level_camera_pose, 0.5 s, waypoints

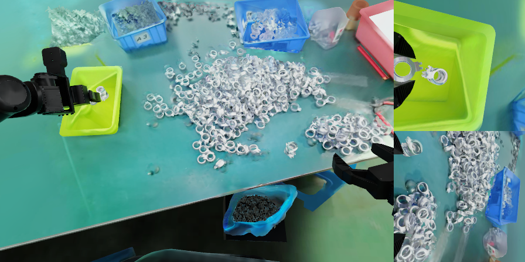R 346 577 211, -18 56 81, 97 -2 23, 94. L -409 625 434, -7 86 50, 99 0 13, 29. Camera 698, -7 90 43, 100 8 0
R587644303482556581597498523094 L398656359493586550599500513029

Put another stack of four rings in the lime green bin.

L397665359494586550599500511000
